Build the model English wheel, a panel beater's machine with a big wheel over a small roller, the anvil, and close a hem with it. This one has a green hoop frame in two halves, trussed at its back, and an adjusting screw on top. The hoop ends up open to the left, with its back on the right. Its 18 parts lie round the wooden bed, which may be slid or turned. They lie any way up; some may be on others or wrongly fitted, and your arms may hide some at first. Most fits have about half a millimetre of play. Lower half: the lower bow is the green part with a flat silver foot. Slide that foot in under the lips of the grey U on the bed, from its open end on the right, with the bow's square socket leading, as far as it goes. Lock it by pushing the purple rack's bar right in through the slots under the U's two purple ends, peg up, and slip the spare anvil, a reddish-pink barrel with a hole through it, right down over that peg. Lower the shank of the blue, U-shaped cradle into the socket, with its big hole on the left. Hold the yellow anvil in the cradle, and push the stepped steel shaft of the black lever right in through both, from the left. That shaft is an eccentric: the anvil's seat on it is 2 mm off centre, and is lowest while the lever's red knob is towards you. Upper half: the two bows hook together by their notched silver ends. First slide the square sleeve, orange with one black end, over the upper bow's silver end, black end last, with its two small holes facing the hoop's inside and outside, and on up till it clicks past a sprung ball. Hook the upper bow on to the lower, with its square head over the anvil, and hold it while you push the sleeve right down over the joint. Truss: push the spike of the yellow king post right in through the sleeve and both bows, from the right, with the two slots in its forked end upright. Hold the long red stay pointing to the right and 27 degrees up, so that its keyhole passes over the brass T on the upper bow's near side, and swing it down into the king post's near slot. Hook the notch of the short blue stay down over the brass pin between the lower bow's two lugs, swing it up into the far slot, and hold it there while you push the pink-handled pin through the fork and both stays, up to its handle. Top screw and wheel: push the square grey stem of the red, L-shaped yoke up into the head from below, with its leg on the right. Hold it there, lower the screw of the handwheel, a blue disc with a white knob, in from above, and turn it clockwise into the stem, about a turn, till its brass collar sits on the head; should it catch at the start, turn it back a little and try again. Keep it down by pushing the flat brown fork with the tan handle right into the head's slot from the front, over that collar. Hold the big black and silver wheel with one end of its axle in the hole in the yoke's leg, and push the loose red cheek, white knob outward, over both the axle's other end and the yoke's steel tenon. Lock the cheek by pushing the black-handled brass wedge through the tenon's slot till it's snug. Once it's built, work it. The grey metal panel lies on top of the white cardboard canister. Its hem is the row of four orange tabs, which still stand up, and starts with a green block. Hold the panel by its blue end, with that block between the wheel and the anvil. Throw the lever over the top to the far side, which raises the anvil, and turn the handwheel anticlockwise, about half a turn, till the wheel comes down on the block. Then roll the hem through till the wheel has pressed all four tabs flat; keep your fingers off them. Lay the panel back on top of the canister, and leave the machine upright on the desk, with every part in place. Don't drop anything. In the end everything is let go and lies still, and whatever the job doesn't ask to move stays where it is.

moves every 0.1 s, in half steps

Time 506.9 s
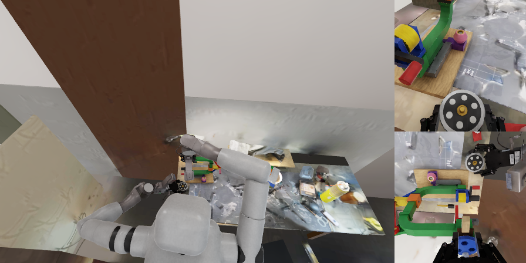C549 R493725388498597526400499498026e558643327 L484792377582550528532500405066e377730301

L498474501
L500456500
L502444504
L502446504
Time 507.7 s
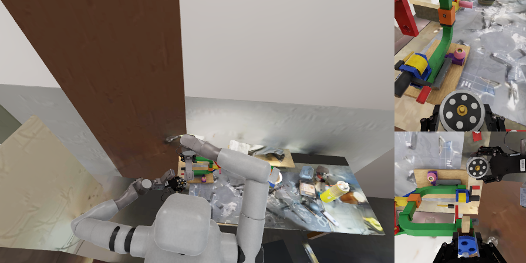C549 R493725388498597526400499498026e558643327 L484778377582550527532499405066e374725301

L501494502
L501494502
L501494502
L501494502
L501496502
L499498503
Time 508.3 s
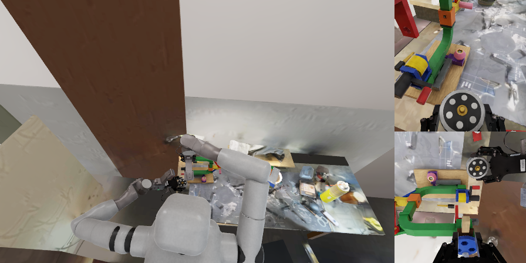C549 R493725388498597526400499498026e559643327 L484778377582550528532500405066e374725301

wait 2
R509502496502500504500 L504488498501498497490
R518502490501500508500 L509476496500496496490
R525502487499498509500 L513472490499496494490
R525502487501498508500 L511474489499496492490
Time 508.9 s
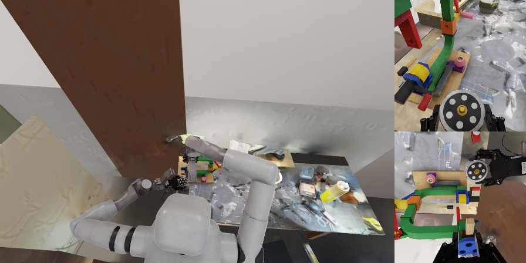C549 R496726386493596526400494497026e565643326 L486773377583546530535499406066e373724300

R525504487501500508500 L511476489501498491490
R516504491501500506500 L508484492
R517506493501500506506 L506486489500496496490
R518508492501498508506 L505480487499494494490
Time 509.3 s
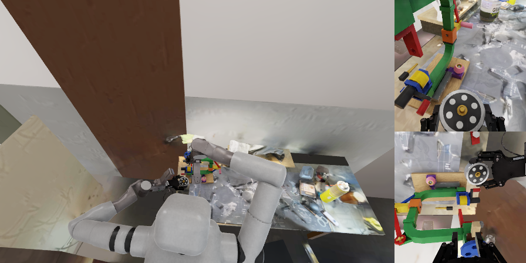C549 R499726384487595527401488496029e572643323 L487769375584543533537498407066e372723299

R524508490502498510500 L509476481500496489490
R523510488500500511500 L509476485500496489490
R523510488500500511500 L508478483499494492490
R524510490502500510500 L508476483501494491490
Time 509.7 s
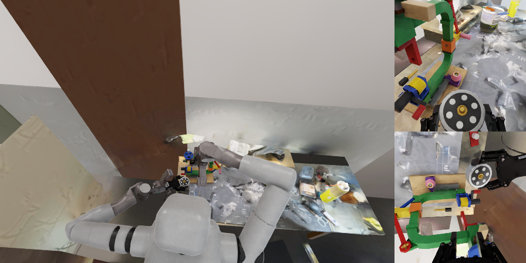C549 R503728383480594528402480495031e581645321 L489763373586536537541495409066e371721297

R521510489502498510500 L510478483501496491490
R521512489500498511500 L509482485501496491490
R523514488501498513500 L509480485500494489490
R525518487501500513500 L511482485499494487490
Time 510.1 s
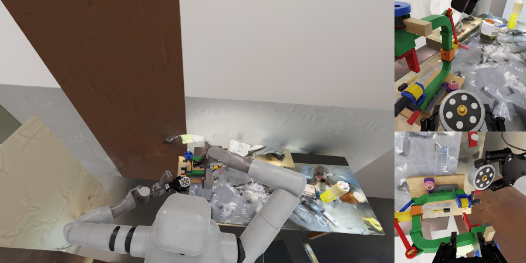C549 R507729381472591530404472493031e590648317 L490759371586530540544493411066e370721294

R526518485499500513500 L512482482499494487490
R524518485499498513500 L511484485499494487490
R519514490500498511500 L510488487501496491490
R517516488500500511507 L509494492501494491490
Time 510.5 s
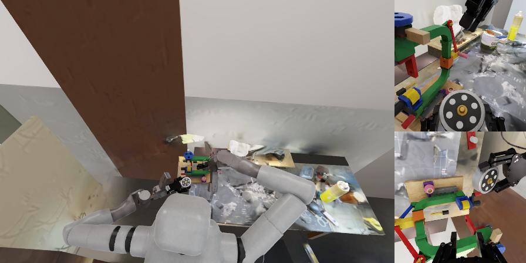C549 R512732379463588530407464492032e599654313 L492755369586523545548490413066e370721293

R521518487501498513507 L514492492499494487490
R524520485500498515505 L517494488498494486490
R522520486500500515500 L516494491499492487490
R522520486499500513500 L518496490499494487490
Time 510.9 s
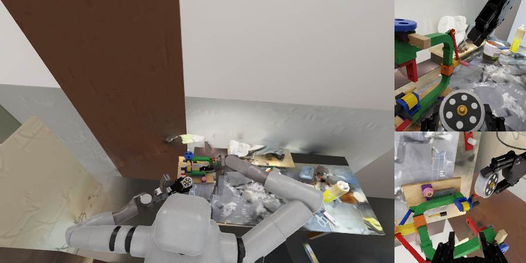C549 R516734377454583531411455490037e607660308 L494753368586515550551486415066e372725291

R522522486500498515500 L519498494500494485490
R521522489501498517500 L520504502498492486490
R521526487501498517500 L521508504498492486490
R521524487500498515500e534556468 L521504504500492485490
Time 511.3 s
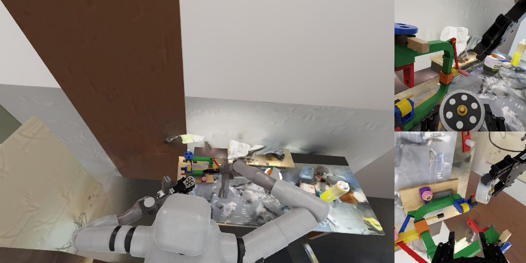C549 R520738375444577532417446487037e614668302 L498752369584505554554481418066e376732290

R516520487498500512500e526548474 L516508502497494488490
R508516492499500513506 L518510507498494490490
R505518491501498513506 L521510513500494489490
R508520494501498513500 L523512512500494489490
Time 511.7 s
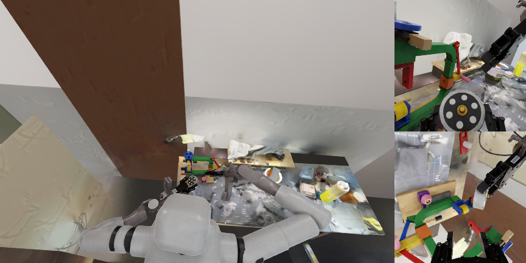C549 R522741374437571532423438485042e618676297 L502754372581499558556476421066e381739290

R508520492500498511500 L521510513500494489490
R508518494499500509500 L521508513500494489490
R507516495499500509500 L518506512499496492490
R507516497499500509500 L517506508499496494490
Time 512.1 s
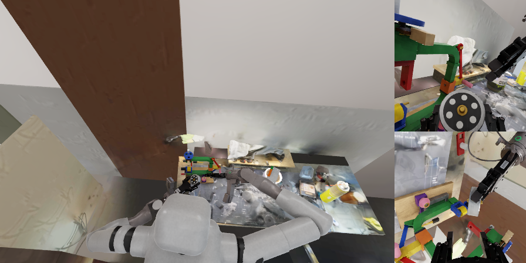C549 R523743373432566532427433484042e619679295 L505755374579494561558472423066e386744290

R506512498 L510502504
R502510499 L510504504501498497490
R498508501500500504500 L509502507500498496490
R497510499e502514499 L511502506
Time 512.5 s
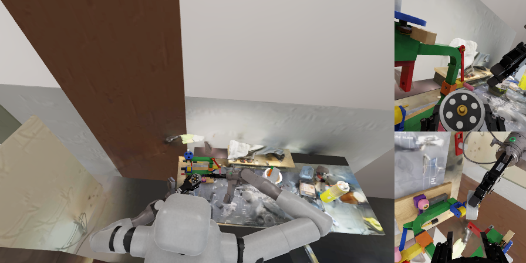C549 R523745373430564532429431484042e619681294 L507755376577492563559471424066e389747290

R499512498500500504500 L511502506
R497508499 L511502506501500497490
R498508501499500503500 L512504503500498496490
R496506502500500504500 L512502502
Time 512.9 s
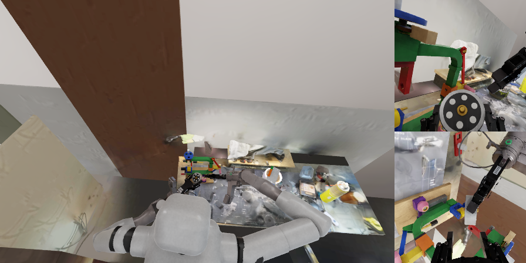C549 R522746373428562532431429484042e620682294 L508755378576490564559470425066e392749290

R498508501 L510502502
R498508501501500502500 L509502505499500498490
R498508501502498504500 L510504504498498496490
R497508499 L510504504
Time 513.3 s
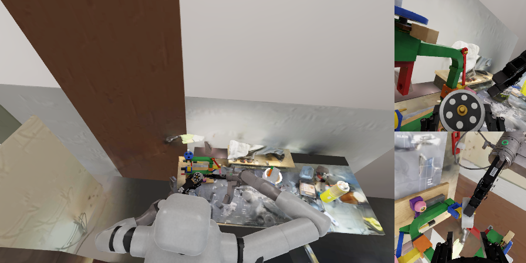C549 R522746374427560532433428482042e620683295 L510756379575489565559469426066e394750291

R499510498499500503500 L510502504501500497490
R497508499 L510502504
R498510501499500503500 L512502502501500497490
R498508501 L509500501
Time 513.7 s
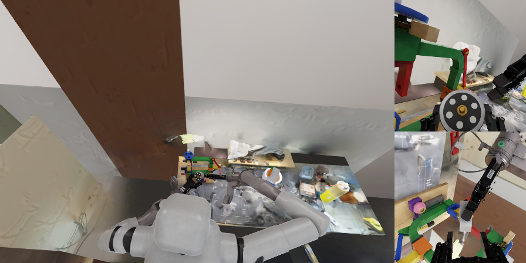C549 R521747374425559532435426482042e620683295 L511756380575487565559468426066e396751291

R501508497 L506500499
R501504497 L504500498
L503502497
L503502497
L503500497
L503500497
L503500497
L503500497
L503500497
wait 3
R493504503
R487508505501500502500
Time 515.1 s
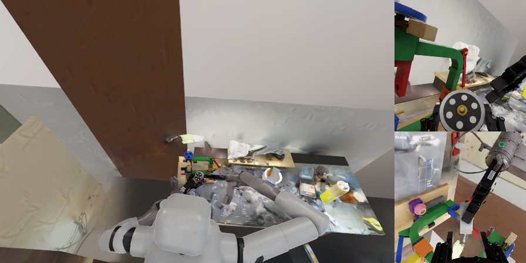C549 R521748374425558532435426482042e619683296 L512756380575487565559468426066e396751291

R487508505
R491510504
R492508506501498502500
R492508506
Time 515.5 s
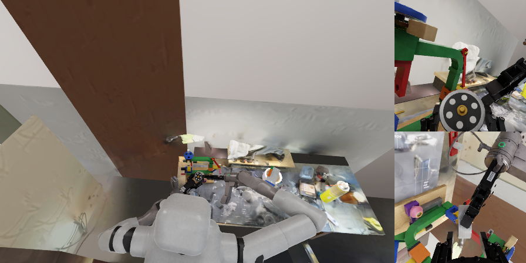C549 R518750375424557531436425482042e618684298 L512756380575487565559468426066e396751291

R494508507
R493506503
R493506505
R493506505
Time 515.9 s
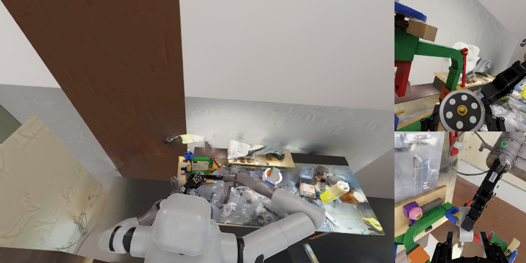C549 R517751375424557531436425481042e618684300 L512756380575487565559468426066e396751291

R493504505
R493504505
R492504506
R492504506
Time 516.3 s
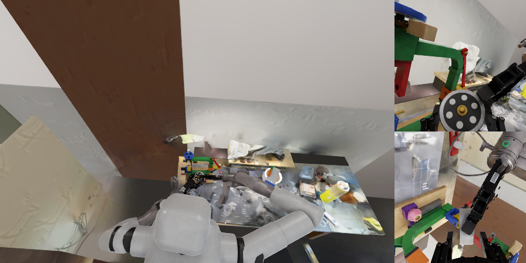C549 R516753376424557531436425481042e617684302 L512756380575487565559468426066e396751291

R493504505
R493504505
R492504506
R493502505500502500491
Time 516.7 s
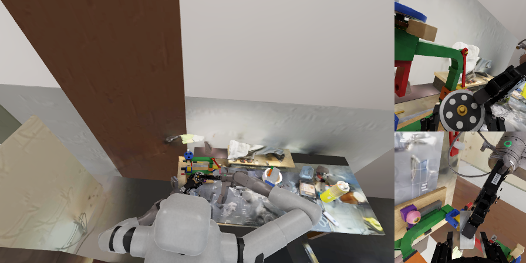C549 R514754376424557531436425482041e616684304 L512756380575487565559468426066e396751291

R498500505500502500491
R499498503500500500484
R496498502500500500489
R499498503501500502479
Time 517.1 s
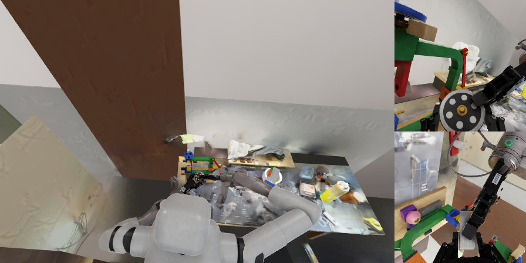C549 R514754377424557531436425482025e616684304 L512756380575487565559468426066e396751291

R499498503501500502484
R499498503500500500487
R499498503500500500487
R502498504500500500487
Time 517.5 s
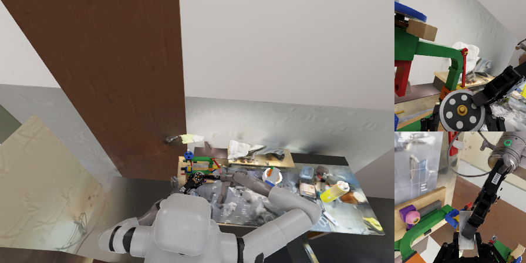C549 R514754377424557531436425482024e616684304 L512756380575487565559468426066e396751291

hold
hold
hold
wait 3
L501500502499500498514
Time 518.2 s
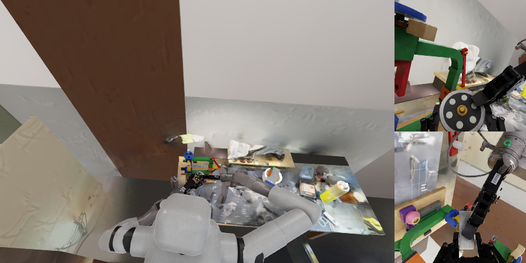C549 R514754377424557531436425482024e616684304 L512756380575487565559468426066e396752291

L499500503
hold
L498502501
L498504501
L498504501
L485506491
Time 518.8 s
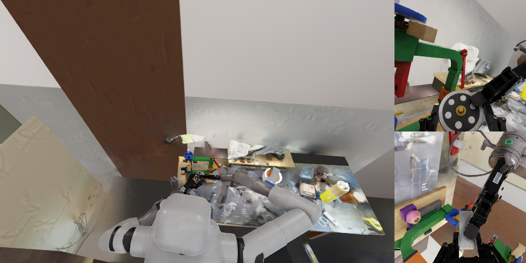C549 R514754377424557531436425482024e616684304 L511755380575486565558467426069e396751291

L474508479
L469510474
L473512477
L475510482
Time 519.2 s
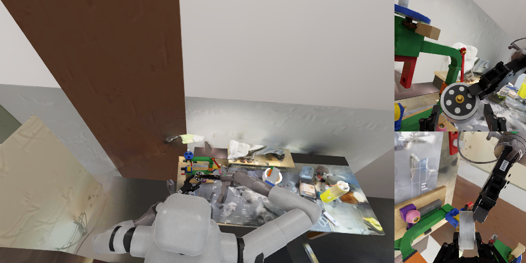C549 R514754377424557531436425482024e616684304 L506756375575486565558467426069e391749288

L485508489
L486508493
L486508493
L485508491
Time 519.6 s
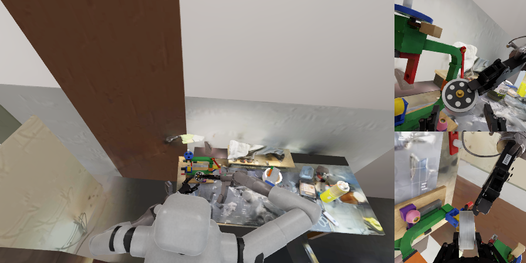C549 R514754377424557531436425482024e616684304 L504757373575486565558467426069e389747286

L485506491
L485508491
L485508491
L490506496
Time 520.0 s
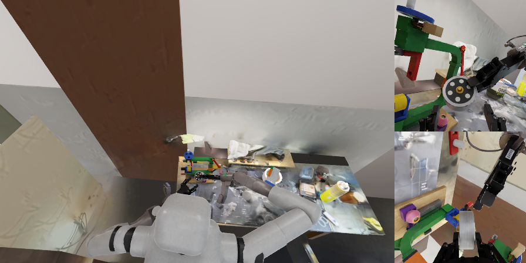C549 R514754377424557531436425482024e616684304 L502757371575486565558467426069e387745285

L496506500
L498504501
L496506502
L496506502
L496506502
L496506502
L496506502
L498504501
L498504501
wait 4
L494504496504504509500
L491504489507510517500
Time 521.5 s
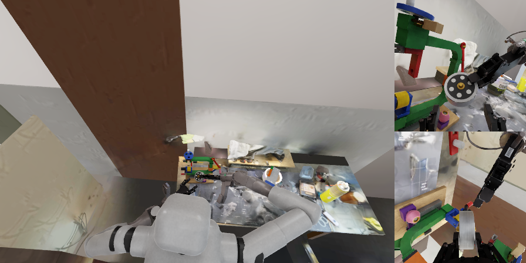C549 R514754377424557531436425482024e616684304 L500758370577489563558471424069e385743285

L488494483511518521495
L488490483513520525495
L490488487516520528494
L495484487516520528500
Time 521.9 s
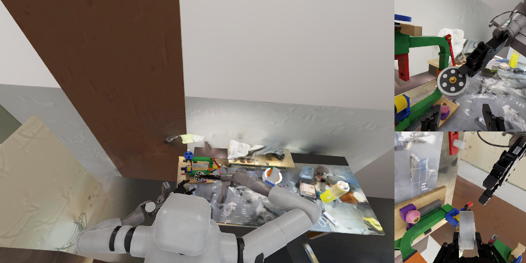C549 R514754377424557531436425482024e616684304 L498758366586500551551488415064e377734289

L495482489514520529500
L495480489516520528500
L496480491516520528495
L498482490514520529495
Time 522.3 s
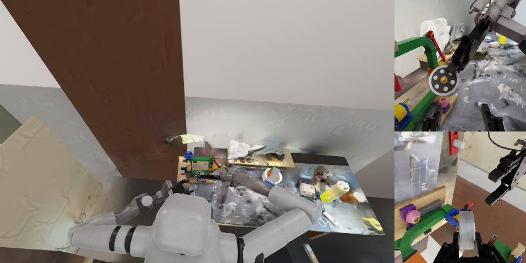C549 R514754377424557531436425482024e616684304 L497756364591514539538506408060e372726292

L498480490515522526494
L496480491515522526500
L495482493516520528495
L499480492516520528500
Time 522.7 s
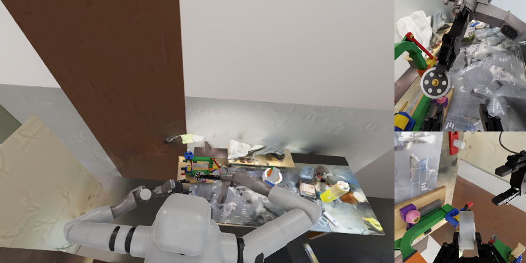C549 R514754377424557531436425482024e616684304 L496754361592530527521521404055e370720296

L499482492515520526495
L499482492515520526500
L497484493516520528495
L497484493516520528500
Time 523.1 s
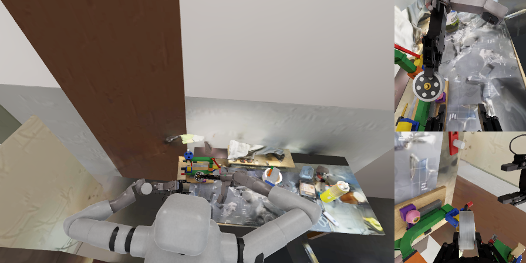C549 R514754377424557531436425482024e616684304 L495753359587547517501532405049e370717301

L499486492515520526500
L500486489515520526500
L499490487515520526495
L500490489515522526495
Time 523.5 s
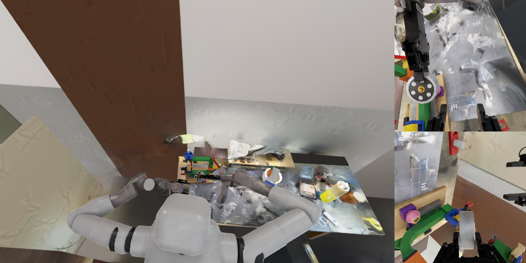C549 R514754377424557531436425482024e616684304 L493752357577562511480540410046e372716307

L500494489514522527494
L500494489514520527500
L499498487514520527495
L498500486515522526500
